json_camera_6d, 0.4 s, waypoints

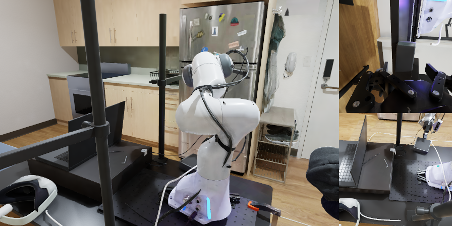R 161 244 1093, -59 50 -63, -19 -85 -50, 87. Camera 574, 0 -95 -30
{"arm": {"position": [0.161, 0.244, 1.093], "rotation": [0.786, 0.179, -0.592, -0.185, -0.845, -0.501], "gripper": 0.087}}

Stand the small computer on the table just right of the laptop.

{"arm": {"position": [0.158, 0.249, 1.095], "rotation": [0.720, 0.207, -0.662, -0.029, -0.945, -0.327], "gripper": 0.087}}
